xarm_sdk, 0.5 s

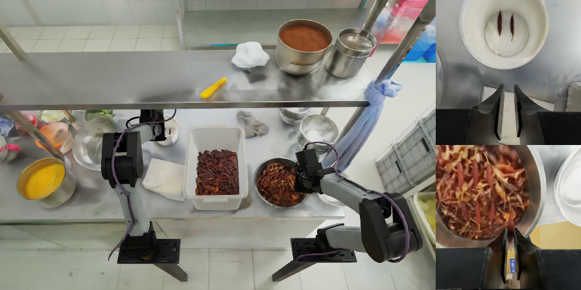R 230 -260 138, 44 -9 -89, -18 -98 1, 9. L 484 317 136, 62 0 -78, 0 -100 1, 14. Camera -171 48 1087, 54 1 -84, 0 -100 -2
right.set_servo_cartesian([230.2, -260.2, 137.9, 179.2, -26.5, -9.8])
right.set_gripper_position(85)
left.set_servo_cartesian([484.4, 317.3, 135.5, 179.6, -38.7, 0.3])
left.set_gripper_position(138)

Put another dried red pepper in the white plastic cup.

right.set_servo_cartesian([230.9, -301.3, 151.4, 175.6, -28.5, 9.5])
right.set_gripper_position(62)
left.set_servo_cartesian([421.3, 288.8, 189.5, 179.6, -46.7, -2.6])
left.set_gripper_position(232)
